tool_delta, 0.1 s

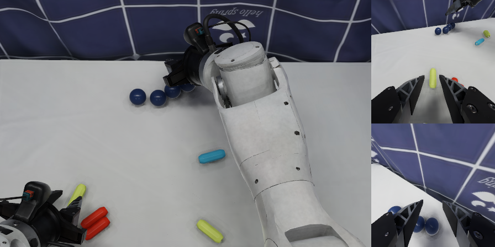R -10 746 554, -44 63 64, 83 0 56, 43. L -210 772 267, 24 71 67, 94 0 -34, 33. Camera 815, 0 88 48, 100 0 0

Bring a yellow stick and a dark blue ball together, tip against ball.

R454507454507499493499 L500500500500500500499
